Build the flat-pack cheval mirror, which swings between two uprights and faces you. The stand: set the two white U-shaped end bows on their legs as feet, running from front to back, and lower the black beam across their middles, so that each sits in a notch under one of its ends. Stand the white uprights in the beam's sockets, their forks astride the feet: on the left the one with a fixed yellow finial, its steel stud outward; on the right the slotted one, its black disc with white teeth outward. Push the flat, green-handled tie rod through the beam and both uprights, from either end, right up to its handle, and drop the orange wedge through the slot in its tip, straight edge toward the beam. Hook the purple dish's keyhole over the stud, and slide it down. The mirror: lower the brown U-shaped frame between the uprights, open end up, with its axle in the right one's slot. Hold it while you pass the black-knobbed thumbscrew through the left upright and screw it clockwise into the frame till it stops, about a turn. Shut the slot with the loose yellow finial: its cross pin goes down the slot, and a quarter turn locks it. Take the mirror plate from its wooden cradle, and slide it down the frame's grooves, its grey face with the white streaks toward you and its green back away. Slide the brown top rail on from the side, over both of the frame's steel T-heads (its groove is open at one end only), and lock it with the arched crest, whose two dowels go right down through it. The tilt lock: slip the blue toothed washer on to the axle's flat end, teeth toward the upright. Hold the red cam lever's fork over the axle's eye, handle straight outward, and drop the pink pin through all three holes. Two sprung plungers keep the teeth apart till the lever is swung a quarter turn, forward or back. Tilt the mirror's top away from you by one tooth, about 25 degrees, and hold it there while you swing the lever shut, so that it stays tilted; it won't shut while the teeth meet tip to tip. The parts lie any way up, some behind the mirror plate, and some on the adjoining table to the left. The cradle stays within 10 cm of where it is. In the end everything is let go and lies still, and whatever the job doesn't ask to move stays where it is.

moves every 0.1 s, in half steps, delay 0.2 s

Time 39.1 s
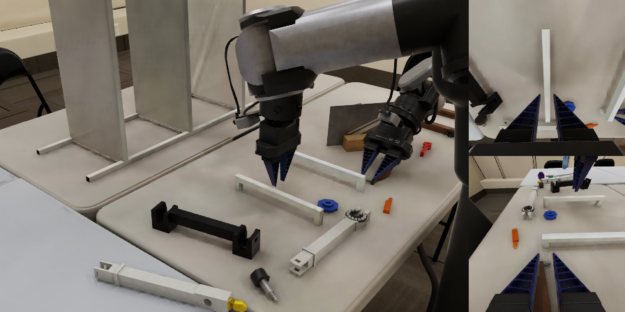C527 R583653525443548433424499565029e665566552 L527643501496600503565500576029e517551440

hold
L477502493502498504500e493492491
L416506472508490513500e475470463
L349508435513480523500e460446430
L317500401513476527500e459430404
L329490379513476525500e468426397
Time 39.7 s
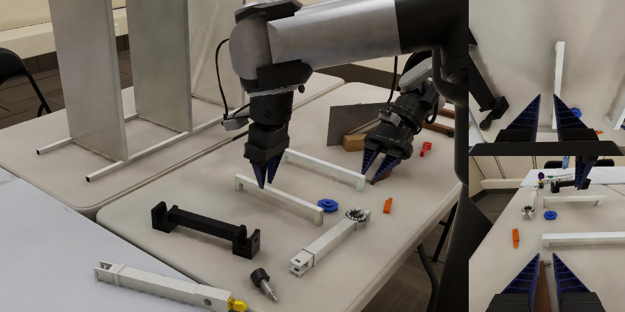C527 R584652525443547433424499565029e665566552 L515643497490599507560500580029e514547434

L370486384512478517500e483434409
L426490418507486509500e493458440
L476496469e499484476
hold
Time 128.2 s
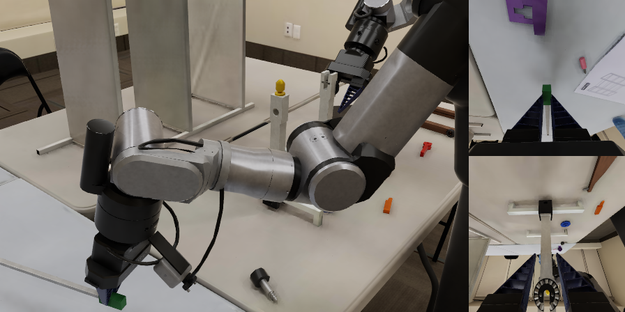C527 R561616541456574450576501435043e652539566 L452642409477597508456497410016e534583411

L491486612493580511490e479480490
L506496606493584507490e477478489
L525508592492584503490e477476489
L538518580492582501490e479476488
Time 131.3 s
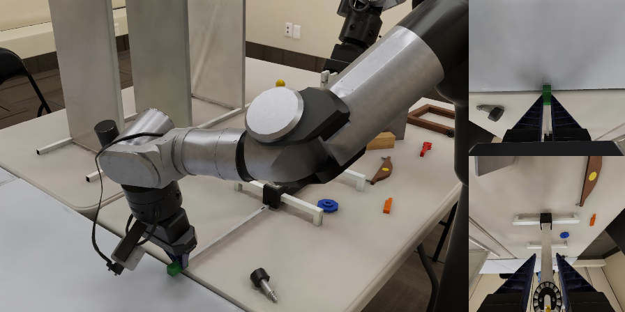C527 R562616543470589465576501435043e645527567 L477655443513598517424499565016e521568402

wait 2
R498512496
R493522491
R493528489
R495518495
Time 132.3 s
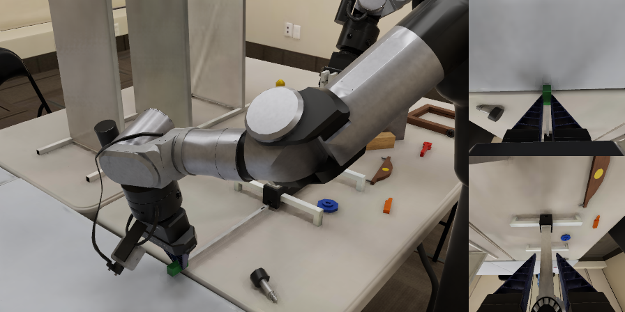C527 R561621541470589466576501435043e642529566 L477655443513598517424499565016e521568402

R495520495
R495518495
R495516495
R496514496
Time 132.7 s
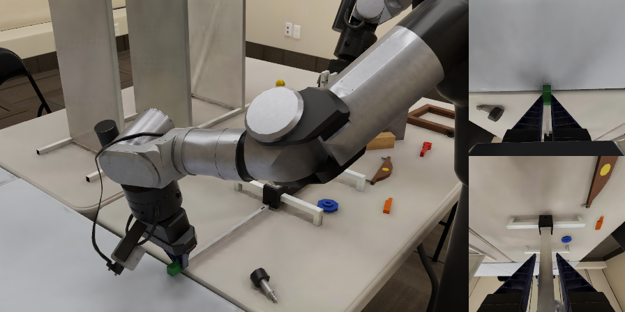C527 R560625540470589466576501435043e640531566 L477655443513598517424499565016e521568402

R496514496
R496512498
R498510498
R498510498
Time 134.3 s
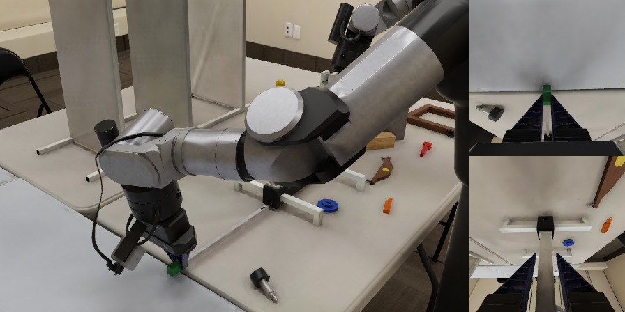C527 R557632537470589466576501435043e636536565 L477655443513598517424499565016e521568402

R500502502500500500460
R500502500500500500472
R500500500500502498477
R500500500500502498477
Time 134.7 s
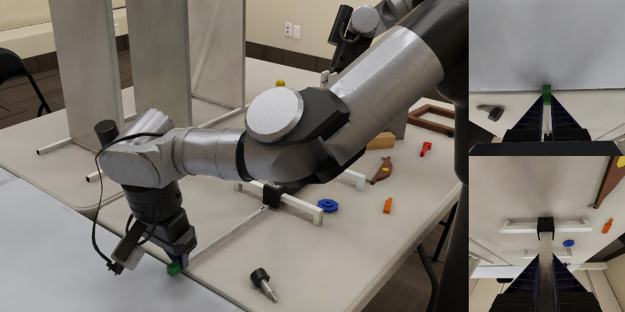C527 R557633537470589466576501436024e636536565 L477655443513598517424499565016e521568402

R500502498500500500477
hold
R500504500
hold
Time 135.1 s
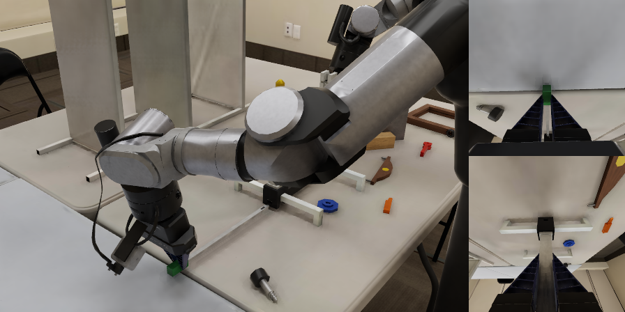C527 R557633537470589466576500435024e636536565 L477655443513598517424499565016e521568402

hold
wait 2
L502500504
L505498507
L507498507
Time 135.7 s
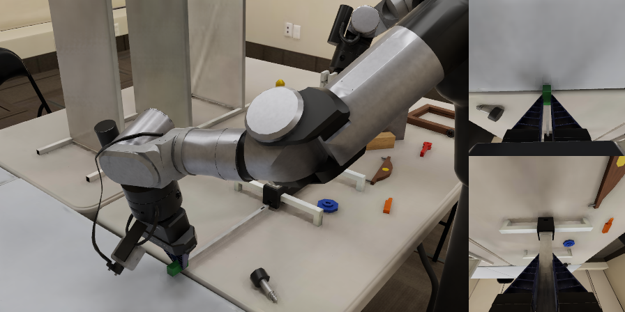C527 R557633537470589466576501435024e636536565 L477655444513598517424499565016e521568402

L507502505
L504504502
L504504500
hold
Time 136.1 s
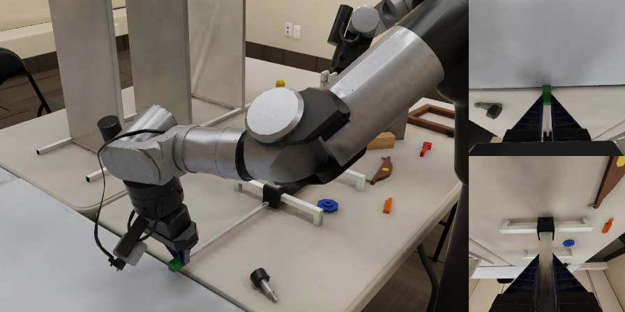C527 R557633537470589466576501435024e636536565 L478654445513598517424499565016e521568402

hold
L502502498
L502502498
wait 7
L500502502
L502502504
L505500505
L505500507
L505500507
L505500507
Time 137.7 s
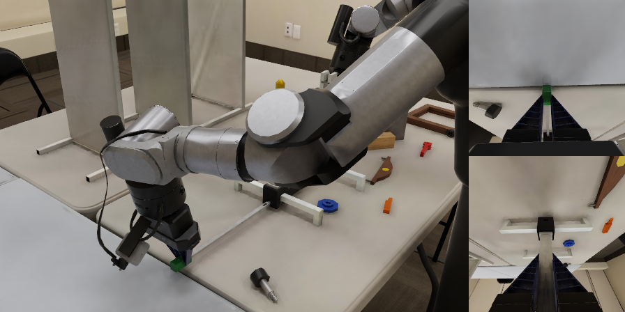C527 R557633537470589466576501435024e636536565 L478655446513598517424499565016e522569402

L507500507
L507500507
L505500507
L505500505
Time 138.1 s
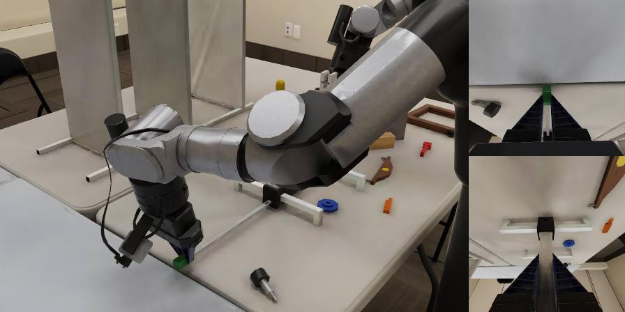C527 R557633537470589466576501435024e636536565 L479655447513598517424499565016e522569402

L507500507
L509500511
L512500515
L512500515
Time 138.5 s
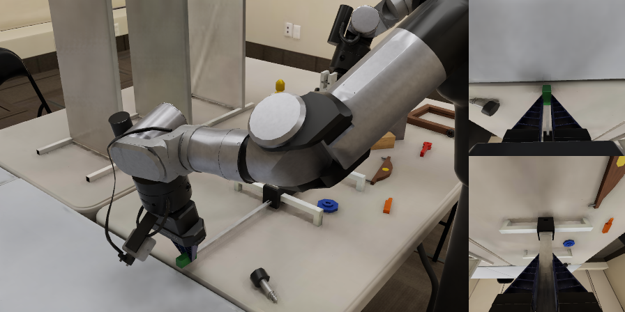C527 R557633537470589466576501435024e636536565 L481655449513598517424499565016e522570402

L512500515
L512500515
L512500515
L512500515
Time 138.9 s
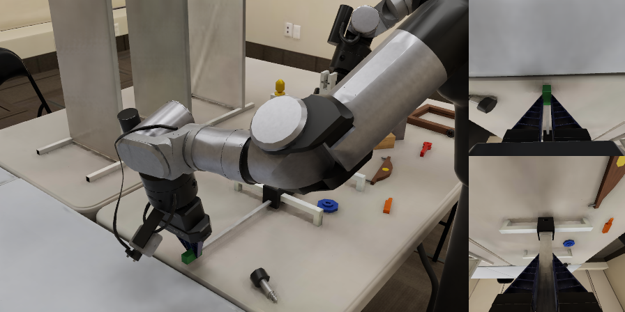C527 R557633537470589466576501435024e636536565 L483655452513598517424499565016e523571402

L512500515
L512500515
L512500515
L514500514
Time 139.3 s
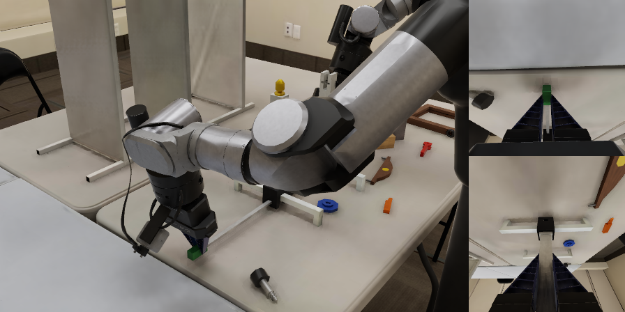C527 R557633537470589466576501435024e636536565 L486655454513598517424499565016e524572402

L512500515
L512500515
L512500515
L514500514
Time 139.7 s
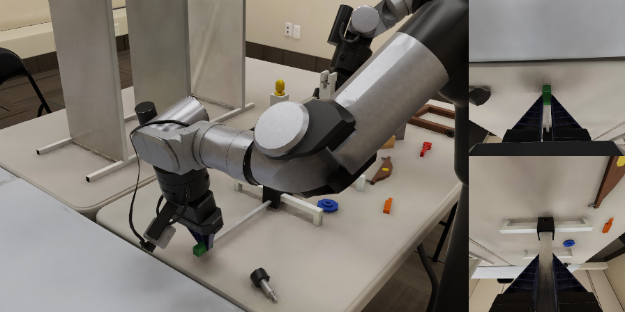C527 R557633537470589466576501435024e636536565 L488655458513598517424499565016e525573402

L512500515
L512500515
L512500515
L514498516
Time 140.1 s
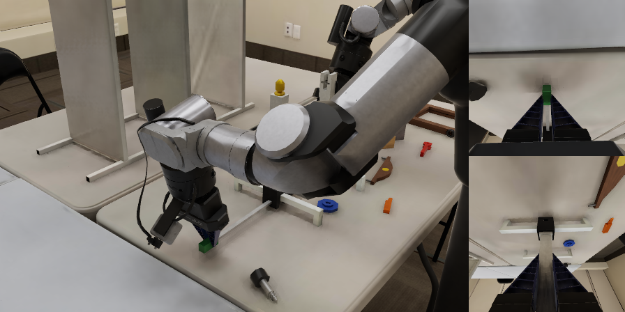C527 R557633537470589466576501435024e636536565 L491655461513598517424499564016e525574403

L512498515
L512500515
L512500515
L514500516
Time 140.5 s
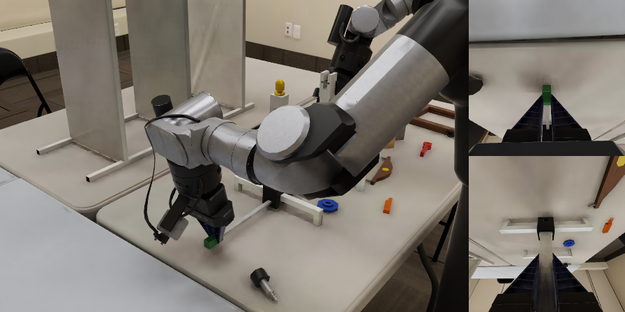C527 R557633537470589466576501435024e636536565 L493655463513598517424499565016e526575403

L512500515
L512498515
L512498515
L514500518
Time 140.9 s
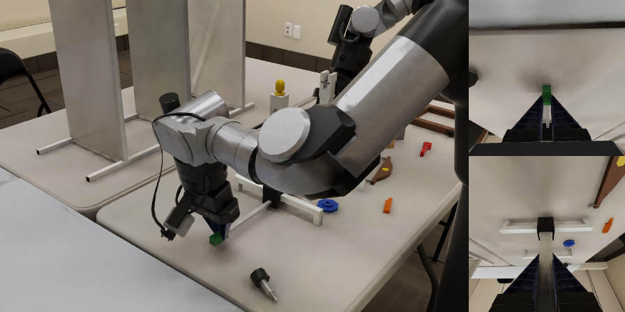C527 R557633537470589466576501435024e636536565 L496655466513598517423499564016e527576404

L512500517
L512498517
L514498518
L514498518
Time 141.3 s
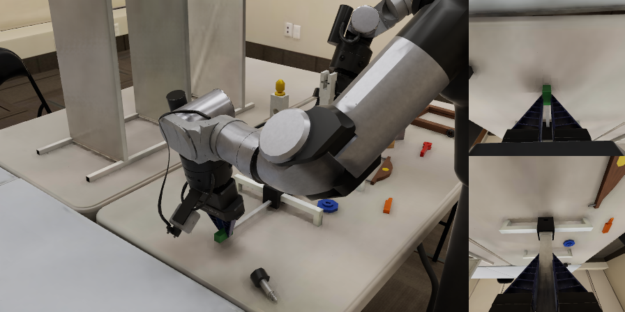C527 R557633537470589466576501435024e636536565 L498655469513598516423500564016e527576405

L514498518
L514498518
L514498518
L514498518
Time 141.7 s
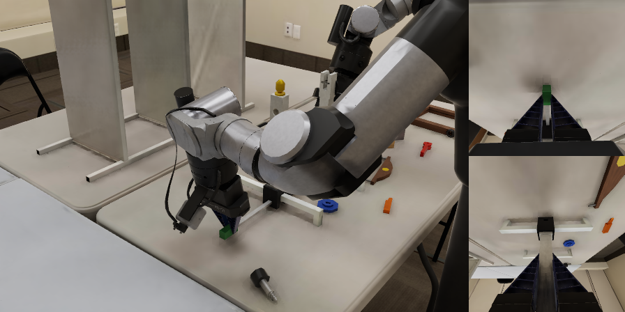C527 R557633537470589466576501435024e636536565 L501655472513598516423500564016e528577407

L512498519
L512498517
L512498517
L514498518
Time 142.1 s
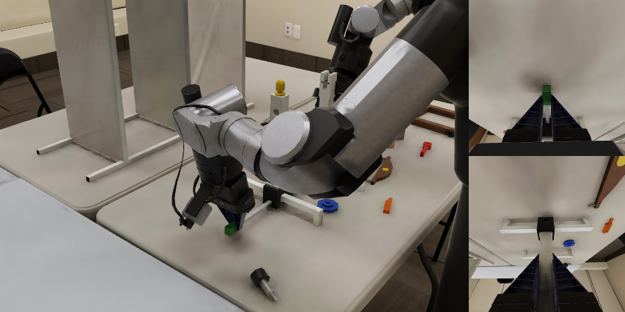C527 R557633537470589466576501435024e636536565 L503655475513598517423500564016e528578408

L512498519
L512498517
L512498517
L512498517
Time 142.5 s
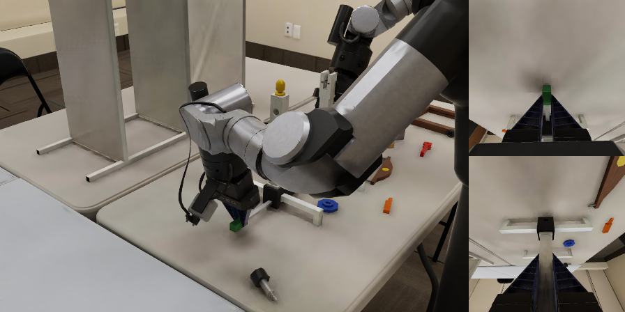C527 R557633537470589466576501435024e636536565 L506655478513598517424500564016e529579410

L512498517
L512498517
L512498517
L512498517
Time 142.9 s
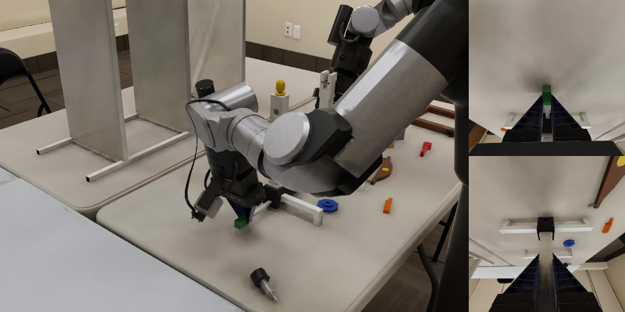C527 R557633537470589466576501435024e636536565 L509654481513598517423500564016e530579411

L512498517
L510498515
L510498513
L510500513
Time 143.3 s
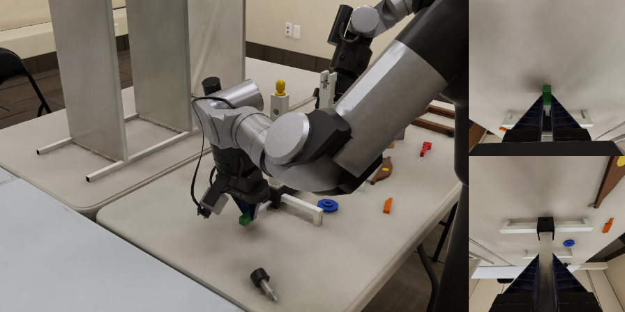C527 R557633537470589466576501435024e636536565 L511654483513598517424500564016e530580413

L510500513
L507500511
L509500511
L509500511
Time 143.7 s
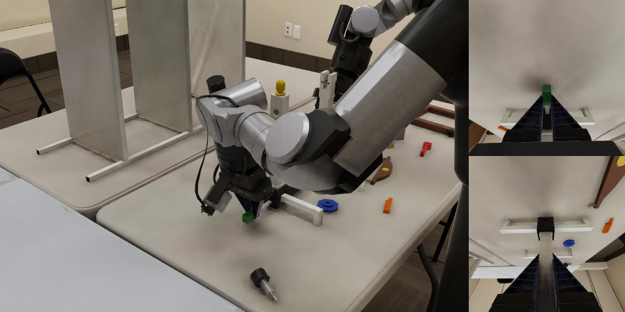C527 R557633537470589466576501435024e636536565 L513654486513598517424499565016e531580414

L510500513
L510500513
L509500511
L507500511
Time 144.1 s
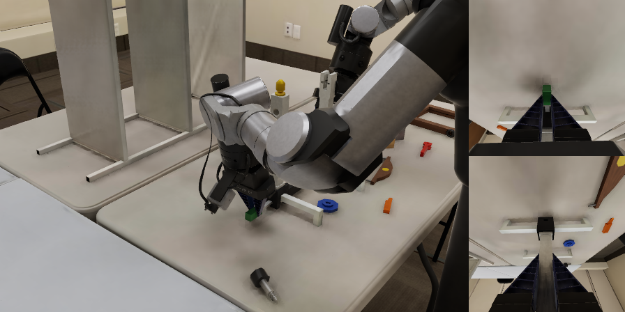C527 R557633537470589466576501435024e636536565 L514654488513598517424499565016e531581416

L509500511
L512500513
L512500515
L514500516
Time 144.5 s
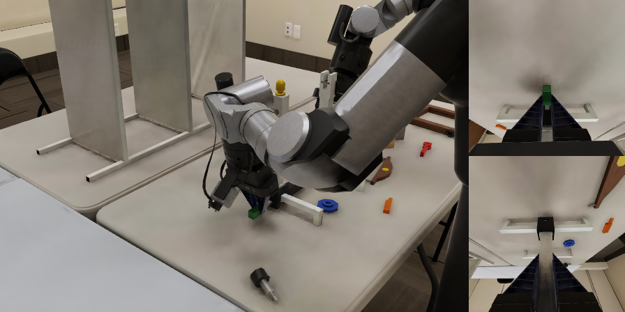C527 R557633537470589466576501435024e636536565 L516654490513598517424499565016e532581417

L512500517
L507500511
L505500507
L507500509
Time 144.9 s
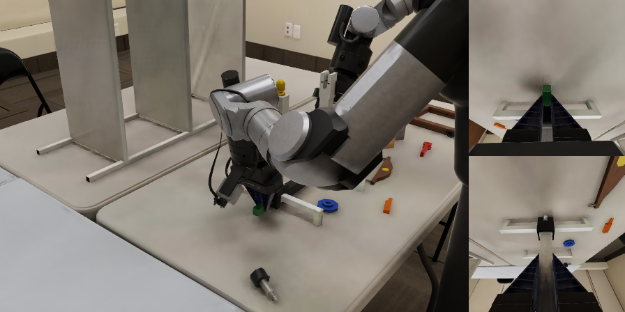C527 R557633537470589466576501435024e636536565 L518654492513598517424499565016e532582419

L507500509
L505500505
L505500505
L505500507
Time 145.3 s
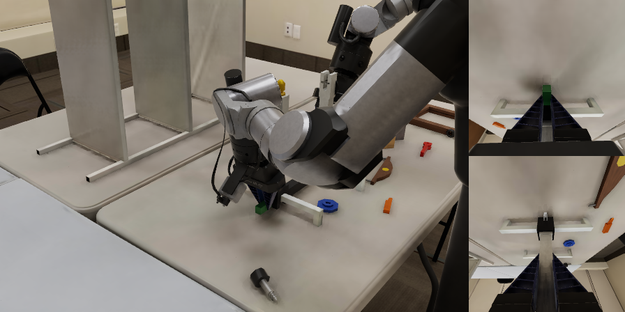C527 R557633537470589466576501435024e636536565 L520654494513598517424499565016e533582420

L505500507
L507500509
L507500509
L507500507
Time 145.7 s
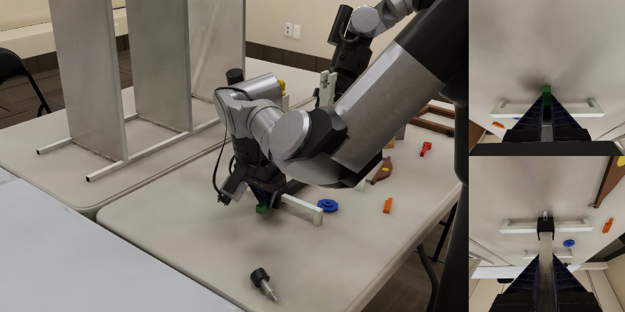C527 R557633537470589466576501435024e636536565 L520654494513598516424499565016e533582421

L505500507
L505500507
L507500507
L507500507
L505500507
L505498507
L507500507502500498515
L507500507502500498515
L505498507502500500511
hold
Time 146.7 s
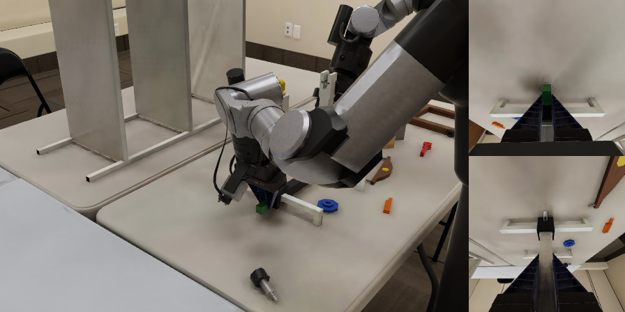C527 R557633537470589466576501435024e636536565 L521654495513598516424500564023e533582421

hold
hold
hold
L495482495
